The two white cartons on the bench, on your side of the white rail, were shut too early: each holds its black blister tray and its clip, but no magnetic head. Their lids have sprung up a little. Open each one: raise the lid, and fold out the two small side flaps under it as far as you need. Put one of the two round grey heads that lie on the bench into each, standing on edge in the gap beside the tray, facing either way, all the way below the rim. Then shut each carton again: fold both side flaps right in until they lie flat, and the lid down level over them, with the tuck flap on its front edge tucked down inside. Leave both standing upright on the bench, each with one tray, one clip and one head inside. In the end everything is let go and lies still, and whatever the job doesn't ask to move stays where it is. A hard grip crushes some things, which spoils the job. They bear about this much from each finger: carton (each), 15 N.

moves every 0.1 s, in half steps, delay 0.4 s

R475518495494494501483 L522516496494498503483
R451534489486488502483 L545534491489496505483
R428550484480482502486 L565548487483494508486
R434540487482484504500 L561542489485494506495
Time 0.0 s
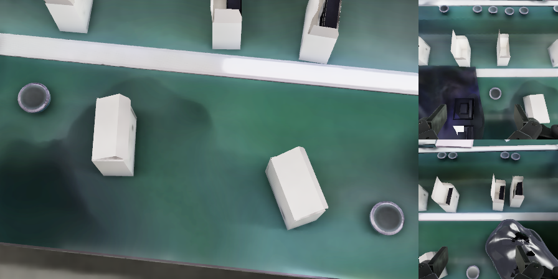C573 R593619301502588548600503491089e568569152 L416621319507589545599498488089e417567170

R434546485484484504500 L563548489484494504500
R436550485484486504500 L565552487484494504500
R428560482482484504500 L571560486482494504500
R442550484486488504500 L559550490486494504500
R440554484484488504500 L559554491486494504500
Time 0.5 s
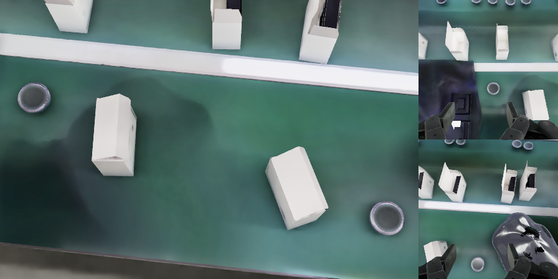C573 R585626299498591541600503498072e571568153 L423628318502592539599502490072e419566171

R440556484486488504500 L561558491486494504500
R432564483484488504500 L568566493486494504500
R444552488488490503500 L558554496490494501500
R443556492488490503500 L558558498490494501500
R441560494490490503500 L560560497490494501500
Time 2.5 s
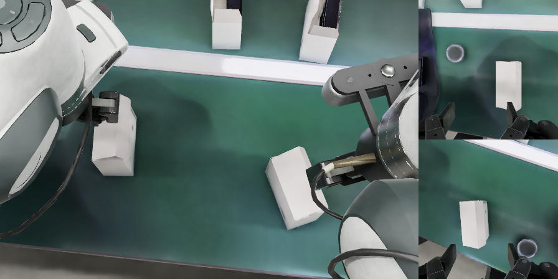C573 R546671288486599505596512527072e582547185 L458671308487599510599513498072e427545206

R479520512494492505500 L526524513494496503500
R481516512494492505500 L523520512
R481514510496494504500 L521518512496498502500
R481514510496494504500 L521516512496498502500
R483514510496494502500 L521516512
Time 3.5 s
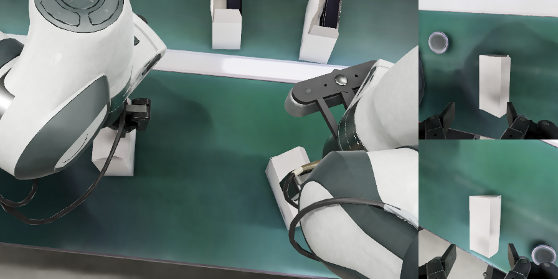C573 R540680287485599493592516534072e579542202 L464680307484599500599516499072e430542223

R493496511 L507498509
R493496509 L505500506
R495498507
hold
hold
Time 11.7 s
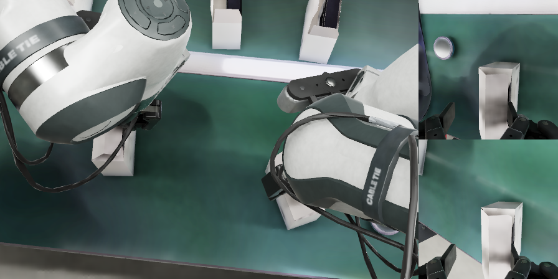C573 R532689288468594487589535530072e575541219 L462689311467594499595533499072e430543245

R494482501 L484480502
R492478499 L482478500
R492474497 L480476498
R489472495 L475474497
R489470493 L474472497
R487470489502502500500 L469470495
R487470487 L465470496
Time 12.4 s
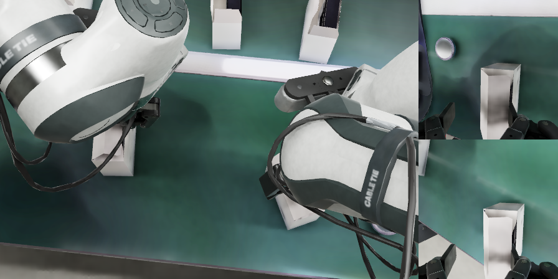C573 R531688288468594487589534531072e575541218 L461688312468595499595532500072e430543243

R484472486502502498500 L463472494500504502500
R482474484502502496500 L463474494500504498500
R482476482501502494500 L463476494
R482478482501502494500 L465478494502504496500
R484482482501502492500 L467482496503504494500
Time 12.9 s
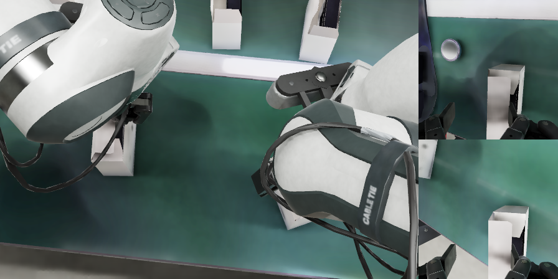C573 R528685289469594489589533531072e576541215 L459685312469595500595531500072e431542238

R484484484503502492500 L469486495503504494500
R484488484503502492500 L467490496503504494500
R484490486503504492500 L469494495503504494500
R485494488505504491500 L469496495501504492500
R483496490505504491500 L469498495501504492500
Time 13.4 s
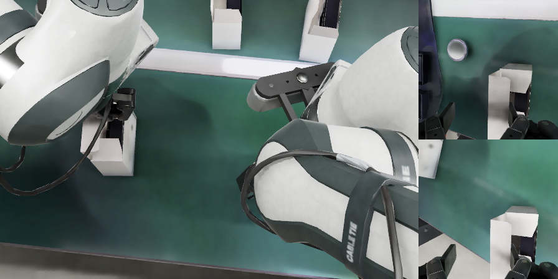C573 R524683287473596490590529532072e575541213 L454683312472596499596528500072e431542232

R483498492505504493500 L469498493501504494500
R483498494506504495500 L469500493
R489498493504504498500 L475498489
R495500492 L478496484
R528490503496502498500 L513484487510504503500
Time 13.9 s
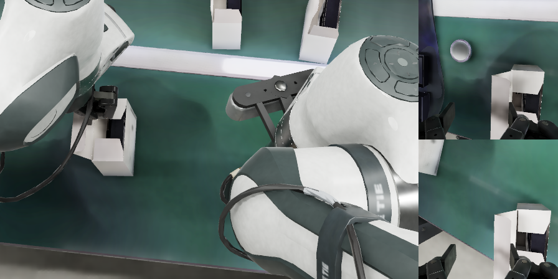C573 R520683284478597490591524532072e574541212 L449683313478597499597522500072e430542229

R558478512487500495500e503500488 L543472489521506504500
R583468521479498494500e504500496 L572462492527508505500
R573466522481496496500 L559466490525506505500
R572472528479494496500 L564474493527506507500
R572480530474492497500 L564482501531504507500
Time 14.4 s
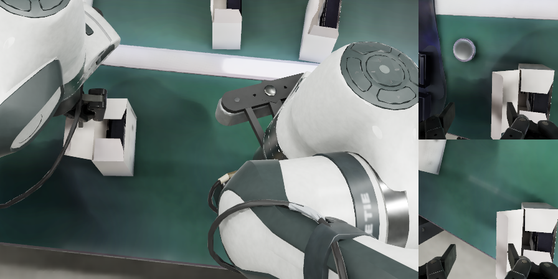C573 R520683283479597488592523532072e574541212 L449683312479598502598521499072e430542226

R578488536469490495500 L573488506533504506500
R564496535473492495500 L555492508527504507500
R560516532472492487500 L543508503530504501500
R551532523472492481500 L531518505532504497500
R544536517474490479500 L522526500532504495500
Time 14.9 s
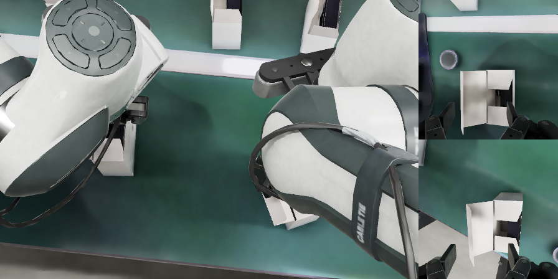C573 R532678287482596477592525531072e574541214 L463679312478596516597523498072e432543219

R532540515478494482500 L504532498526502497500
R521538510483498488500 L492530501520502502500
R515532506485500492500 L485528508517500504500
R512524503487500493500 L483524510515500504500
R510518503489500495500 L485520510513500505500
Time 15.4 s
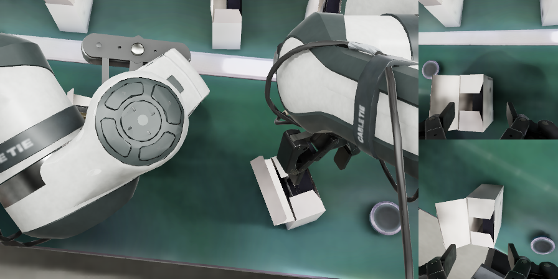C573 R541681292492592461592522533072e569542228 L475682311483592534598519497072e436544217

R510516501491500495500 L485520508513500505500
R510516501491498495500 L485518506511500505500
R508516499492498497500 L485518506511500505500e535514492
R508510499494498497500 L485514506509500505500
R506504499 L485508506508498503500
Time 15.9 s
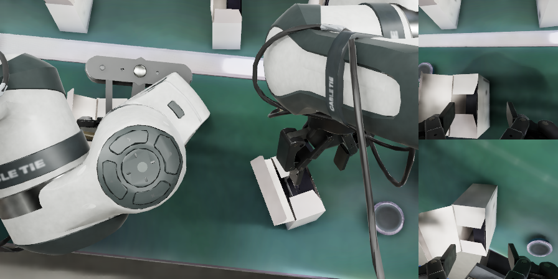C573 R542687292494589455592522532072e565544237 L475686311484590540598519497072e441545217

R506498499 L487504505506498503500
R506496499 L487502505506498503500
R506494499 L486502504505500506500
R504496500 L486502504505500506500
R504498500 L488502503
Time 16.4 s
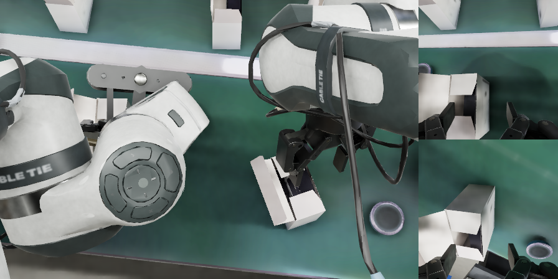C573 R543690292496588453593521531072e564545241 L475689312484589542598519498072e445546217

L492500503
L496500502
hold
hold
hold
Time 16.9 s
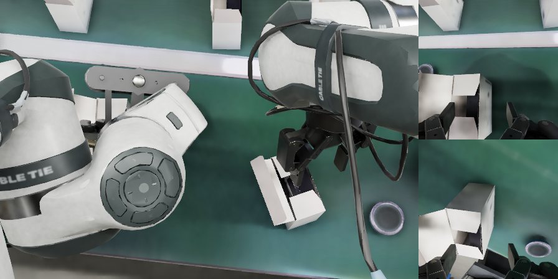C573 R543689292497588452592521532072e564546241 L473689312482588544598521498072e446547217

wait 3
R498506504 L502508500
R499514506 L502516500
R499522506 L502524500
R499528506 L502526500
R497532506 L502526502
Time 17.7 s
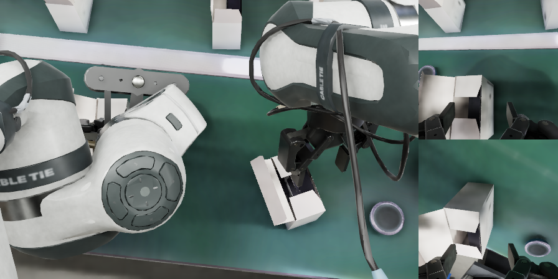C573 R543689292497588452592521532072e564546241 L473689312482588544598521499072e448548216

R497536508 L505524506
R497536506 L505522510
R496536504 L507520513
R496534500504502504500 L508520515
R494530499504502504500 L505518513
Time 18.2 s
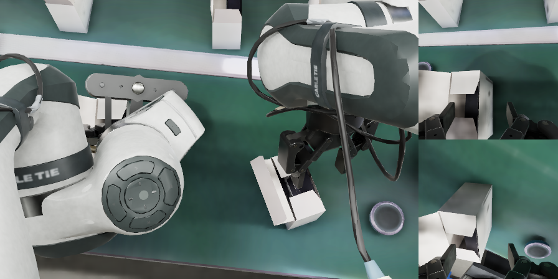C573 R544692292498587450593521532072e563547244 L472695311482588543598521498072e452549219

R494524497506502503500 L507512513
R493522495506504503500 L507510513
R493522491507504505500 L508510515
R493518491505504506500 L507506513
R493518489505502506500 L508506515
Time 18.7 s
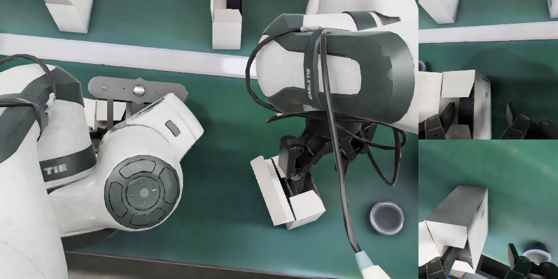C573 R545697292499587450593520532072e562548247 L472699312482588543598521498072e457551222

R493516489505502506500 L510504515
R491514491507504505500 L509502513
R491512495507504505500 L509500511
R489510495507504505500 L509498509
R490508497505504506500 L509498507
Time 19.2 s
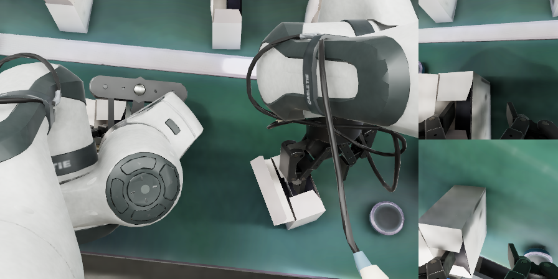C573 R546699290499587450593520532072e561549248 L472701314482588543598521498072e460553224

R490508497505504506500 L509496507
R490508497505502506500 L507496507
R492506497504502504500 L503496506
R494504497 L498498504
hold
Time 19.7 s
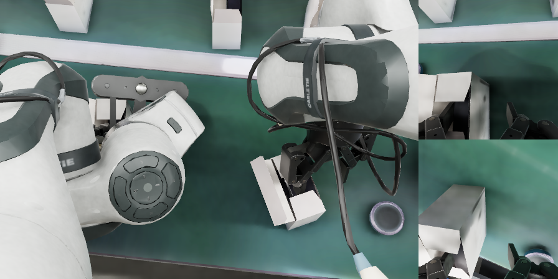C573 R545700290498587450593520532072e561549248 L473701314482588543598521498072e461553224

hold
R500494500
R500494502
R500494500
R500494500
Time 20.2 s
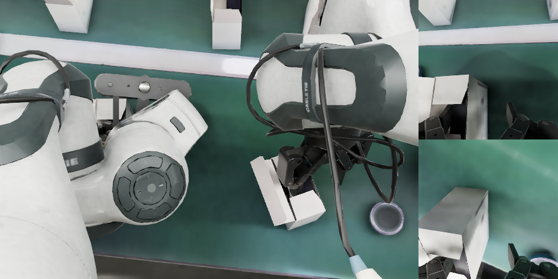C573 R544701289496588452593521531072e561549248 L473701315482588544598521498072e461554224

R500496500
hold
hold
hold
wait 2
R502498496 L500498498
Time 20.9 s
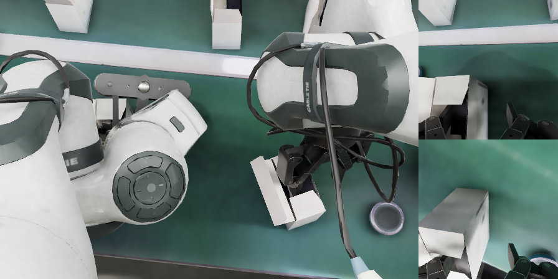C573 R544701290496588452593521531072e561548247 L473701315482588544598521498072e461554224

R503496494 L498496498
R503494492 L498494498
R503490492 L496492496
R505488491 L497490494
R505486491 L497488492
R507484489 L497488488
R509480489 L495486487
R511478487 L495486487
R511474487 L496484486
R512472485 L497484488
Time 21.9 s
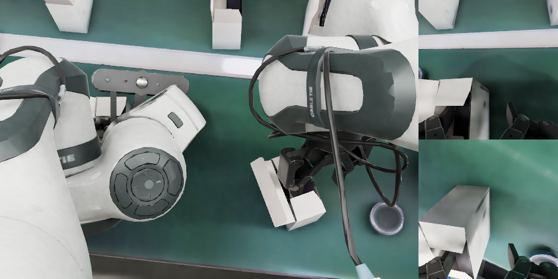C573 R544699288496588453593521531072e562547245 L473699317482587545598521499072e460553223

R512472485 L497484490494502499500
R514472484 L497486494494502499500
R516474484 L498488496494504501500
R516474484 L498490498492504501500
R518476484 L500490500492504501500e466480522
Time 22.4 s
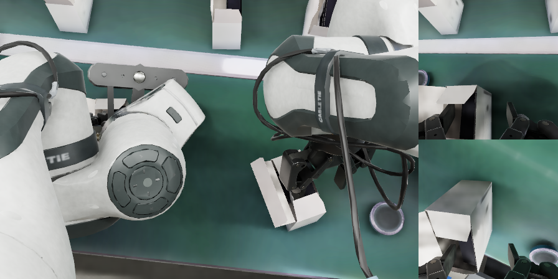C573 R544696287494588453592522531072e564546242 L472695318482587547598521500072e457551221

R518478482497500494500 L502492504492504501500
R518482482497500494500 L507492507494504501500
R516484482497500494500 L509494509494502501500
R516486484499500494500 L507496511494502503500
R516488484499500494500 L507498513494504503500
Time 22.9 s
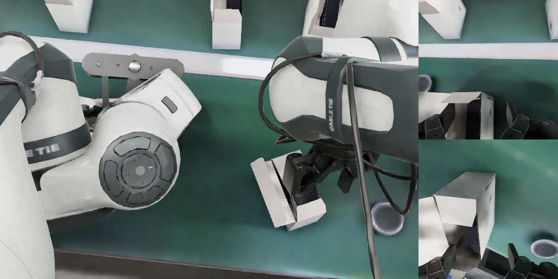C573 R545693284494588453592523531072e565544238 L471692320482587546598520500072e454550222

R516490484499500494500 L508500515494504501500
R515492488499500494500 L507502509494504501500
R515494488499502494500 L509504509494504501500
R515494490499502494500 L511506509494504501500
R513494493499502492500 L511506505494504501500
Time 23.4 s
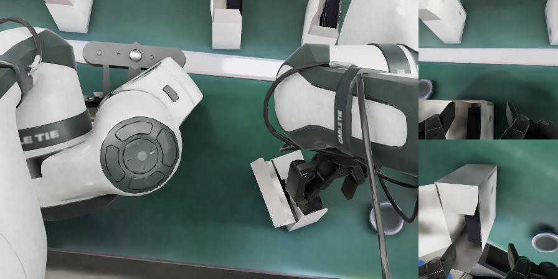C573 R546691282494588453592523532072e567543235 L472690323482587546598520500072e453549224

R513496493499500494500 L511506507494504501500
R513498493499500494500 L509506507494504501500
R513498495499500494500 L509506505494504501500
R514498496499500494500 L508506501494504501500
R512496501499500494500 L510504497494504501500
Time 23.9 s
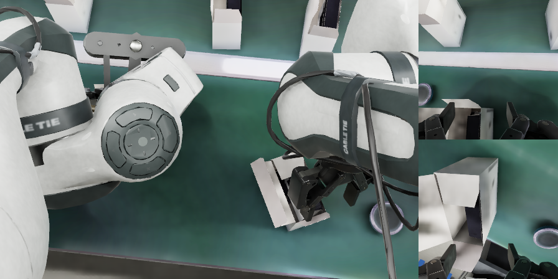C573 R546691280494588452592523532072e567543233 L472690325482587546598520501072e454549227

R512496503499500494500 L510504495496504500500
R512496503501500494500 L509504493496504500500
R508496503 L507504493496504500500e486492516
R504496502 L508504495496504500500e486492516
L504502498
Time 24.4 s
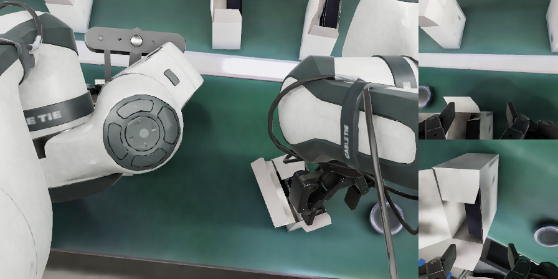C573 R547691279495588452592523532072e567543233 L472691327482587546598520501072e454549228

hold
hold
hold
hold
hold
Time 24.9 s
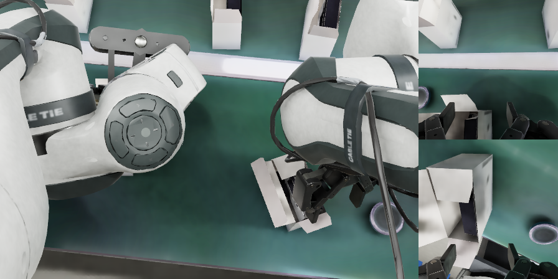C573 R548691279496588453593521531072e568543232 L473691326483588544598520498072e453549230

hold
hold
hold
L498464500
L498430500
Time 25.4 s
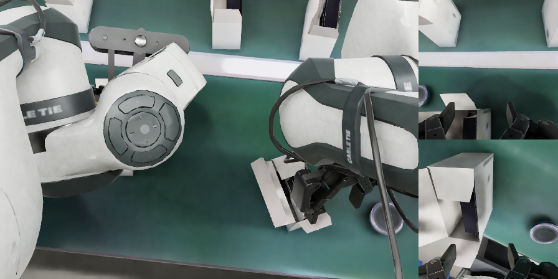C573 R548691279497588453593521532072e568543232 L473691326483588544598520498072e451548230

L488412499498486496500
L477416492491472489500e412472451
L460432488484462484500
L449446490484456480500
L441456494484456480500
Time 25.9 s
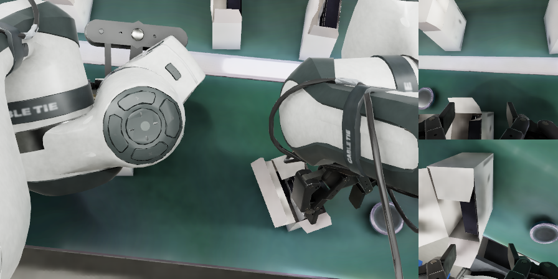C573 R548691279497588452593521532072e568543232 L472684328481587546598521502072e447546227

L436460499488456479500
L434466501488456479500
L434472501490454481500
L434484501490454481500
L434494501490454479500
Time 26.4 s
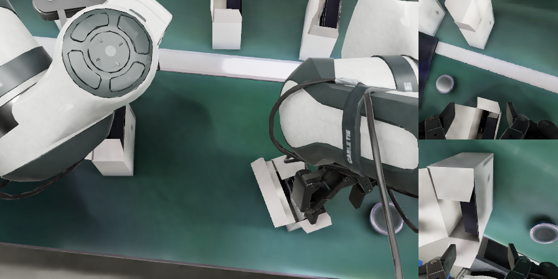C573 R548691279497588452593521532072e568543232 L462673328479592533595511530072e436543221

L434508503490452479500
L434520505489450477500
L438538505489448477500
L444554504487448475500
L450572503487448475500
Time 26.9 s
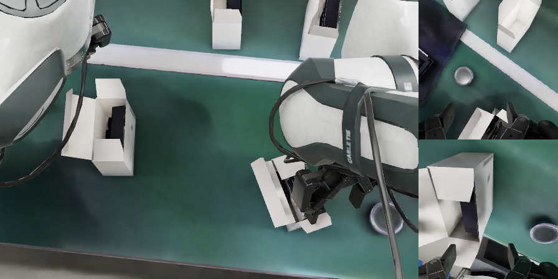C573 R548691279497588452593521532072e568543232 L449671329481596521582504557072e433543221

L459584509489448475500
L479566512494462479500
L488574515496466480500
L492578517496466480500
L492576517498468482500
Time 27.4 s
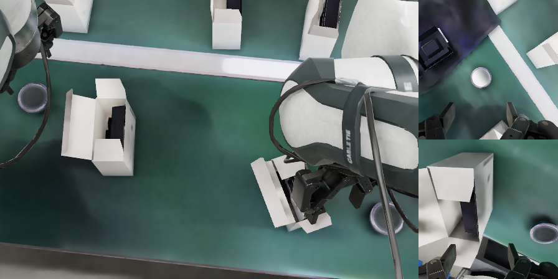C573 R548691279497588452593521532072e568543232 L436679329485599509560502580072e430542230

L496576517498472484500
L500568516498478486500
L504560514499482488500
L505550513501486490500
L504542514501488490500
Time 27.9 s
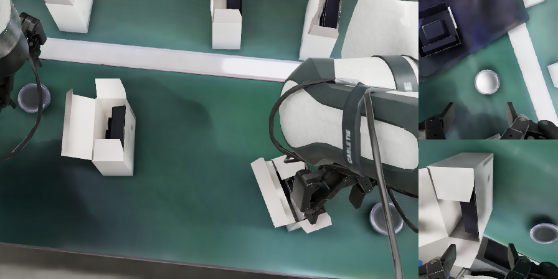C573 R548691279497588452593521532072e568543232 L432691329493600502541501591072e424542245

L504534514501490492500
L501530512501490492500
L501526512503492494500
L501526512503492494500
L501526510503494494500
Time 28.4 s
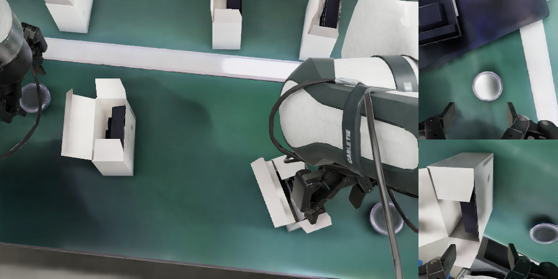C573 R548691279497588452593521532072e568543232 L432700329497600499532502595072e417545256

L501520510504496496500
L503514510
L503508510
L505504510
L503504510
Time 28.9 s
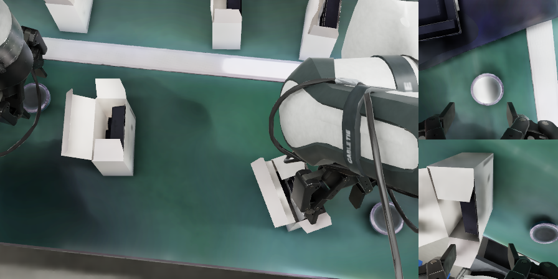C573 R548691279497588452593521532072e568543232 L432703329498600498528502596072e415546260

L503504506
L502504504
hold
hold
hold
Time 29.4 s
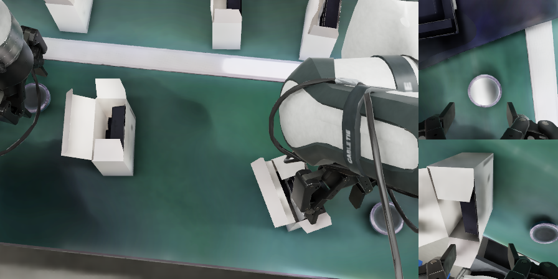C573 R548691279497588452593521532072e568543232 L432704331499600500527500596072e414547262

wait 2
L490510501
L483520506
L481532506
L487536505
L493536507
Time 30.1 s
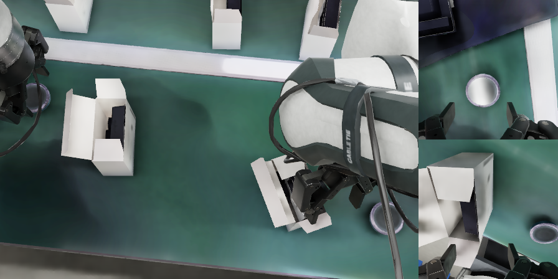C573 R548691279497588452593521532072e568543232 L432705331500600500528500596072e413548263

L501532508
L503526508
L505524508
L503518508
L503516508
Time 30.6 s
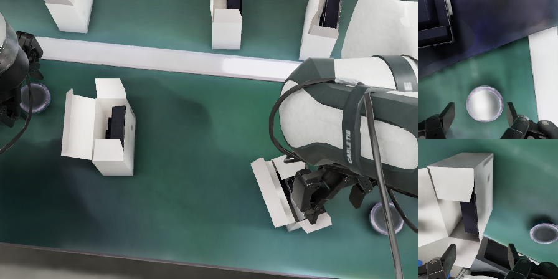C573 R548691279497588452593521532072e568543232 L428710331499600501528500596072e411550267

L503516508
L503512506
L503508506
L503504506
L503500506
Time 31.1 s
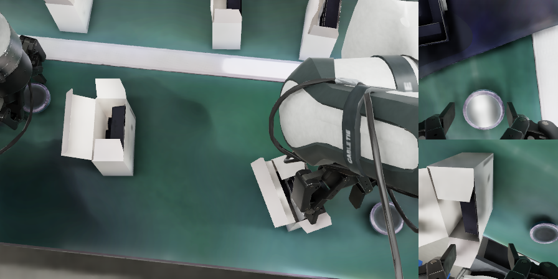C573 R548691279497588452593521532072e568543232 L428713331500600500528500596072e410552271

L503500506
L503500506
hold
hold
hold
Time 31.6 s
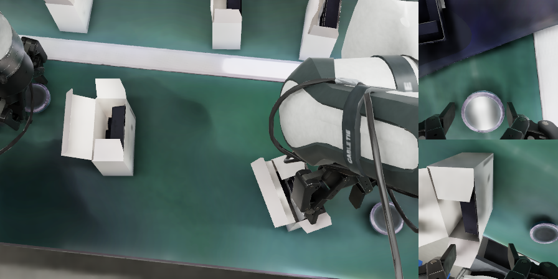C573 R548691279497588452593521532072e568543232 L429714332500600500528500596072e409553272

R500470500 L498500498500500500460
R500440500 L498500498500500500460
R500432502 L498498500500500500460
R499424506509494505500 L500498498500500500460
R501426508517488510500 L500498498500500500460
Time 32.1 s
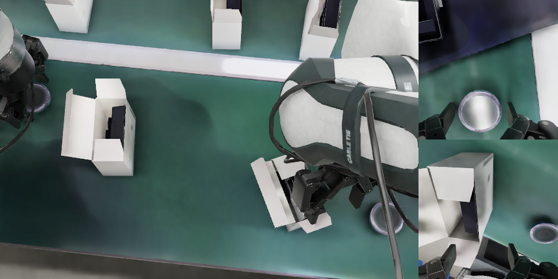C573 R548691279497588452593521532072e568543231 L429714332500600500528500596070e410553273

R499430510522482514500 L500498498500500500460
R497434508524476517500 L500498500500500500460
R495444509524478517500 L502468498501508494490
R491452507522478516500 L506438497505516489490
R489460509520480514500 L506410495509522487490
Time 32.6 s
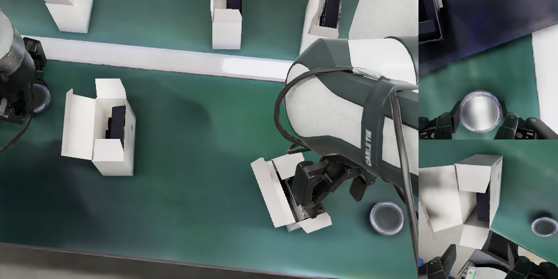C573 R546680281494589456590524536072e572541222 L429714332500600500528500596054e409553272

R490474505515486510500 L493424487507520493490
R485478510515486510500 L489418475508524495490
R479480514517486512500 L496416466508526495490
R474478521518484514500 L506410465507530491490
R467476528520484516500 L512406462509534491490e650464359
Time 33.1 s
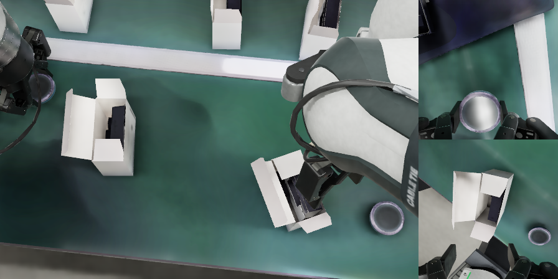C573 R543671283489593466582528550072e576541211 L433706336509600505533493594054e409550266

R461476532522484518500 L520402462511538491490e655476350
R463478532522486518500 L524406465513538493490e635486356
R460478535522484518500 L539408468517538490490
R458478537522484520500 L547414469517538488490
R460480535520484518500 L545428469515532486490
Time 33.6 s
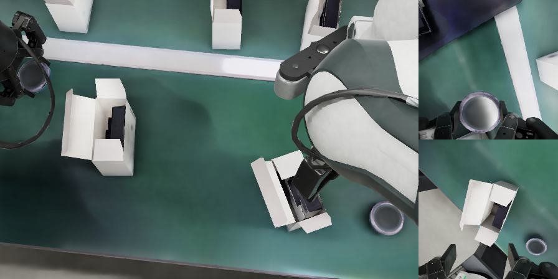C573 R539666287486595472575528560072e578541206 L436693333520598507545485588054e420544250

R456480539520484518500 L553436468514532484490
R454480543522484518500 L561440467514534482490
R458482541520486516500 L557450470514532482490
R454484543520484518500 L565452469514532480490
R453484545522482518500 L573454468516534478490
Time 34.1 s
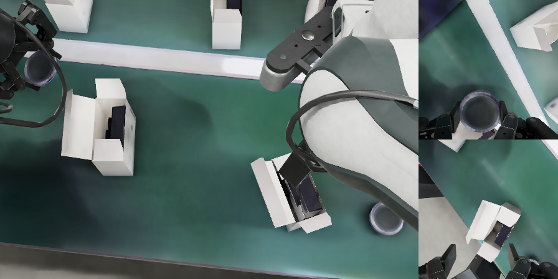C573 R533663291480596480567528569072e580542204 L445679331528595510559474577054e434542233

R456486543520484516500 L565462471514530480490
R455488545520484516500 L573466470514532480490
R451490550522482518500 L579468467516534478490
R459494545518486516500 L571474470514530480490
R457498547520484516500 L575476472516532478490
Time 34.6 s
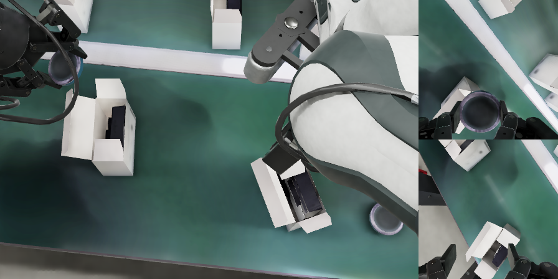C573 R525660298471595489555526579072e581542205 L458670327541591511569461561054e437543222

R455500551520482516500 L581480471516536476490
R461502547517486512500 L570482474514530478490
R459506549520484514500 L576486476514532476490
R457506551522482516500 L584490477515536472490
R467508544517486512500 L570492482512530477490
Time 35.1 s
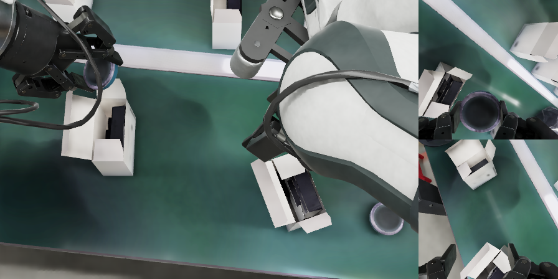C573 R518657303462592496544522587072e582542207 L472666323552585509575450543054e436544219

R467510544519484512500 L577496484513532472490
R467510544521484512500 L577498488513534472490
R472510539519486510500 L567498491511528475490
R476512537519486510500 L564502493511528475490
R480512534517488510500 L560502495511528475490
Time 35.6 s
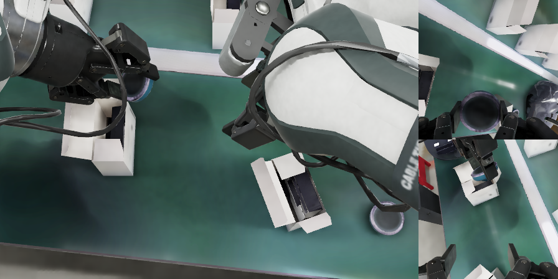C573 R511657308453588500533517593072e581541211 L484665318562579504576440525054e435543220

R481512532517488510500 L558504496512526477490
R485512530515490506500 L552502498510522479490
R489512527515492506500 L546502499508520479490
R491512525515492504500 L540502500508518481490
R493512525515492504500 L538502500508518481490
